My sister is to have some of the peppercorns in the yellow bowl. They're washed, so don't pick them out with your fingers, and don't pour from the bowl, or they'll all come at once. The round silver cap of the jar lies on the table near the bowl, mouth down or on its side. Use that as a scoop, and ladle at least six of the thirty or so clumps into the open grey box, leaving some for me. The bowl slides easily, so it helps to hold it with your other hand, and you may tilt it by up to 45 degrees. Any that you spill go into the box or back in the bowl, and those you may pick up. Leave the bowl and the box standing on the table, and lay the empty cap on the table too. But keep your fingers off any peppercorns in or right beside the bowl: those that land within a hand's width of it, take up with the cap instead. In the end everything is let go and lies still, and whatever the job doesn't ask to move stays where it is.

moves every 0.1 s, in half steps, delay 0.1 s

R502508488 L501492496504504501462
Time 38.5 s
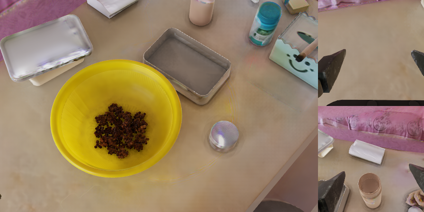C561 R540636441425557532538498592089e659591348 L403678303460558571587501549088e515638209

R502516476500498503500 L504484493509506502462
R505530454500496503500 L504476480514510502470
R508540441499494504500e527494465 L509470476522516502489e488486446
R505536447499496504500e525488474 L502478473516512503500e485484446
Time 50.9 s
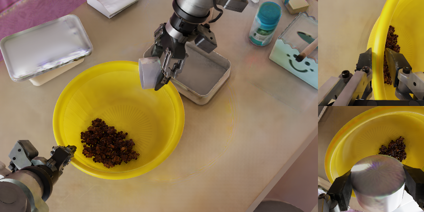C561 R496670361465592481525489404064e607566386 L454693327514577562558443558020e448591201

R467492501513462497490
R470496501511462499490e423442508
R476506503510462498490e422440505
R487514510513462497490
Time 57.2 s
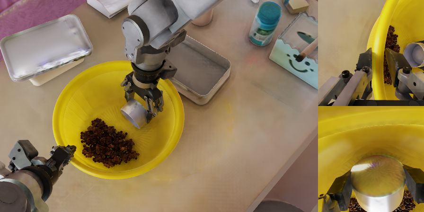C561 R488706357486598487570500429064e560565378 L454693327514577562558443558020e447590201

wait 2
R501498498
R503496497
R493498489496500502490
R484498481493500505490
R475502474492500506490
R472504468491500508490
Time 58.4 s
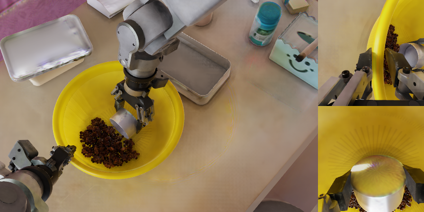C561 R481706349480596480571500429064e558568377 L454693327514577562558443558020e447590201

R480502478
R478502479
R478502476
R480502478
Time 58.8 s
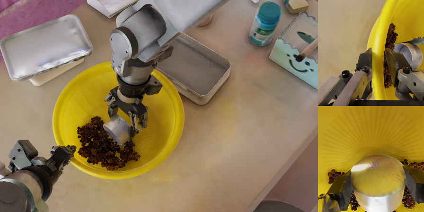C561 R477706345479596480571500430064e556569375 L454693327514577562558443558020e447590201

R480502478
R480502478497500500490
R480500480e498520493
R483500483e500520494
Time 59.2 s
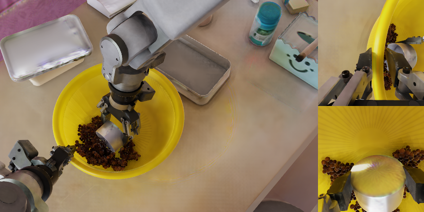C561 R473706341480596479571500430064e553571373 L454693327514577562558443558020e447590201

R481500479
R481500476
R481498473496500505490 L504498501
R483496470493500505490 L509496502
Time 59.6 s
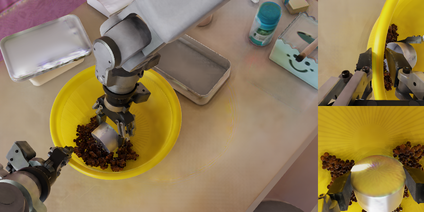C561 R470706341479596480570501429064e553573372 L452693327513577562558444559020e447589201

R485496469493498505490 L512494505
R486494470493498505490 L515494504500502500490
R489494470492498506490 L515490504499502502490
R487492468489498507490e517518504 L515488507
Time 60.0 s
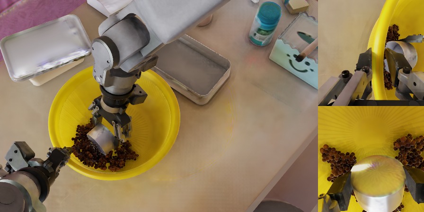C561 R468705338476595478571501429064e554573373 L451693326511579561559445560020e447589201

R492488472487500510490e526518509 L517480511496502502490
R489482475484502513490 L518472513493502505490e491486511
R493480484485500511490 L518466515495504506490
R491478482485500511490 L518468515496504507490
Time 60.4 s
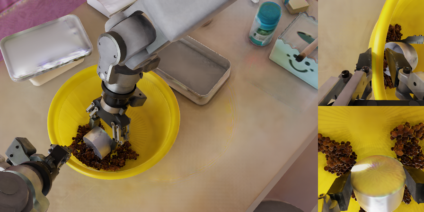C561 R467702336470591470571500429064e558575375 L452690326508582556561452563020e446587202

R490474481484500516490 L521466515495502506490
R493474481483500517490 L523464516494502508490
R496472483481500516490 L525462521492504509490
R494468485480500517490 L525460523492504509490
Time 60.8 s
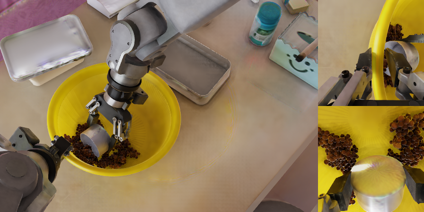C561 R465698335461584462570500429064e564576377 L452685326501587550564461566020e444586205

R494466485479500519490 L526458525491504511490
R496466483479500519490 L528460523491504511490
R497464485478498520490 L531460526491504511490
R497462485475498523490 L531460526490502512490
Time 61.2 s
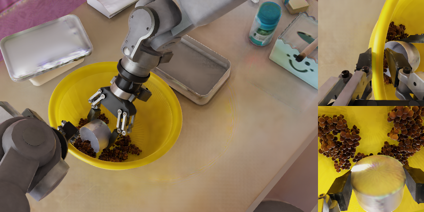C561 R465692335451573452571501429064e572578379 L454679328493591541567474569020e443585212

R497460487471500525490 L532458530488502514490
R501456490468500528490 L537456531486504514490
R501456496470500530490 L538456532486504514490
R504460498470500530490 L539458535486504514490
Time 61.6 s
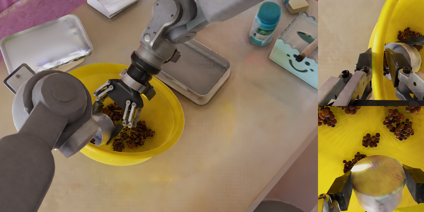C561 R467685335440553440571500430064e579584379 L457672331481594529569492572020e442585225

R500468497468500528490 L535468530490504512490
R497476497468502528490 L529476527494504508490
R495490493478502523490e511572462 L518496513500502497490
R497498495484500516490e511564465 L510508503506502492490e491478489
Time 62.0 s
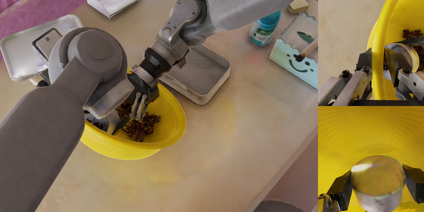C561 R468681336433530432571500430064e582593376 L460667335475594524570501571020e442584233

R506502505487502503490 L498526490516502484490e488482446
R516508519490506494490 L491536479521502478490
R524496531489506485490 L485544472519500477490
R535492540488508477490 L487542476518500479490
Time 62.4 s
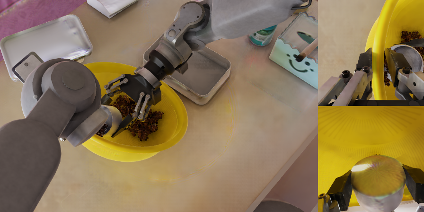C561 R470682337432526431570493429064e585599373 L458672333486593535570485570020e441583223

R530476539502502491490e550482518 L488540480517500480490
R527464530516496509490e551480517 L483538480517498483490
R516462524520494520490 L486534486514498486490
R516470516523490525490 L489530488510498488490
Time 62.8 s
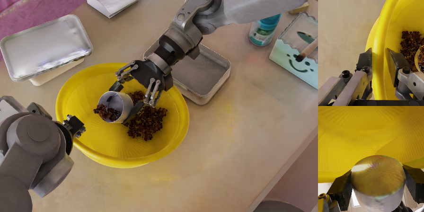C561 R477678344433531432571497429064e593595376 L456680329499588548566465566020e442583210

R508464515515492528490 L489532491512500486490
R508462512507494526490e526518491 L489536488514500486490
R508480509503498515490e524526487 L488526490508498491490
R502482510491504505490 L491522492505498494490
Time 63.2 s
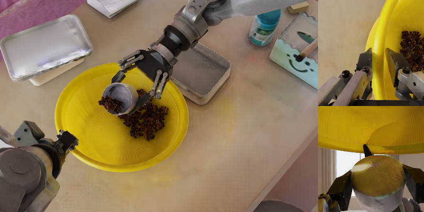C561 R478671346432525431573515433064e597595376 L455686328507583555563454563020e444585204

R503480505484504500490 L493520496508500494490e510516488
R502482507487502500490 L494522495506498492490e512516486
R503488503490502499490e514522486 L494520495506498492490
R502488504491502498490e517526483 L495516496505500494490
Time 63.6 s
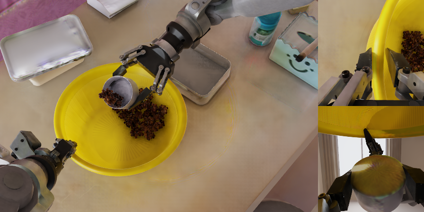C561 R479668346432519430573509432064e598598374 L455689328511580559560447560020e445587203

R500490503493504499490 L495512496
R499490502491504498490 L494512498503500497490
R501488498487502494490 L495514496505500497490
R503490500488502495490e507518488 L495514496504498495490
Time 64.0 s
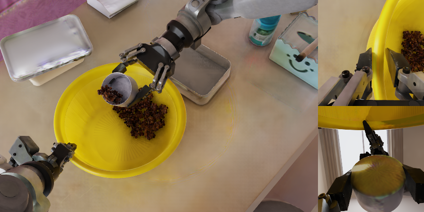C561 R478665346431516430571502430064e600601372 L454691328513578562559444558020e446588202

R500496503494502498490e507516488 L498510496
L497506497
L498504499
hold
